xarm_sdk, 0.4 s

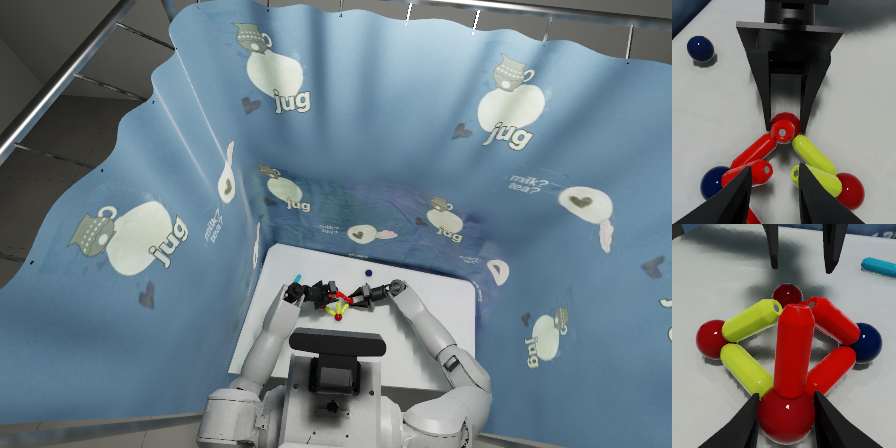R 448 -53 26, -24 91 -34, 97 25 0, 34. L 440 18 90, 18 -77 -61, -97 -25 4, 30. Camera 53 12 1400, 49 2 -87, 9 -100 2
right.set_servo_cartesian([448.4, -52.6, 25.9, -179.7, -70.1, 104.5])
right.set_gripper_position(317)
left.set_servo_cartesian([439.9, 17.9, 90.2, 176.5, -52.0, -72.6])
left.set_gripper_position(282)

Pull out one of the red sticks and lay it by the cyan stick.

right.set_servo_cartesian([448.3, -52.6, 25.9, -179.7, -70.1, 104.5])
right.set_gripper_position(255)
left.set_servo_cartesian([438.7, 15.5, 90.6, 176.7, -51.7, -74.1])
left.set_gripper_position(298)
